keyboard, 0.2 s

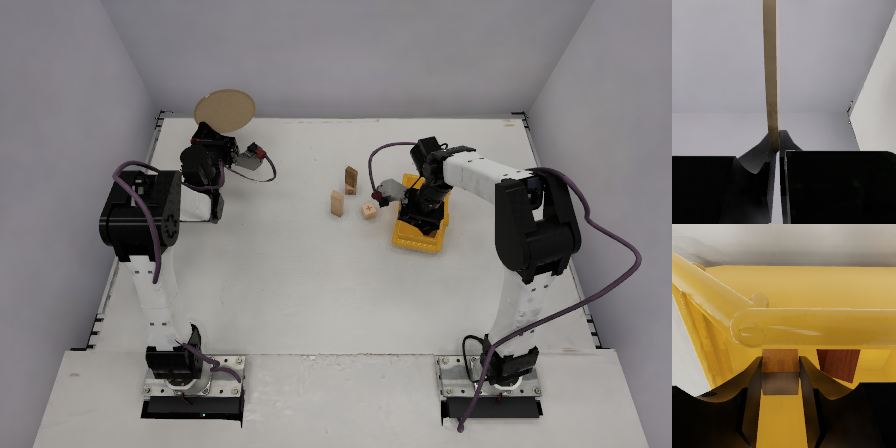R 231 839 467, -17 99 2, 18 1 98, 30. L -324 711 677, 1 2 100, 0 100 -2, 5. Camera 870, 0 87 49, 100 0 0

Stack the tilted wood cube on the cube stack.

R> d2 r11 s6 k1 x11 L> x5
